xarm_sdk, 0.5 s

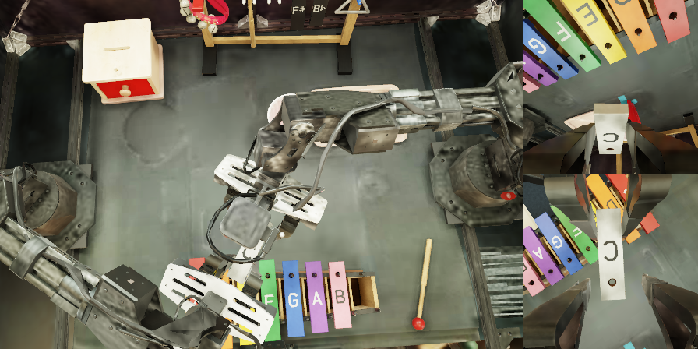R -110 15 270, -44 26 -86, 51 86 1, 52. L -164 43 245, 43 -25 -87, 50 87 0, 27. Camera -201 6 854, 28 0 -96, -6 -100 -1
right.set_servo_cartesian([-109.6, 14.6, 270.1, 179.6, -30.5, 149.9])
right.set_gripper_position(739)
left.set_servo_cartesian([-163.6, 43.2, 245.3, -180.0, 29.9, 150.1])
left.set_gripper_position(386)

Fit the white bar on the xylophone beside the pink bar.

right.set_servo_cartesian([-119.1, 17.7, 252.9, 180.2, -30.1, 149.8])
right.set_gripper_position(722)
left.set_gripper_position(0)
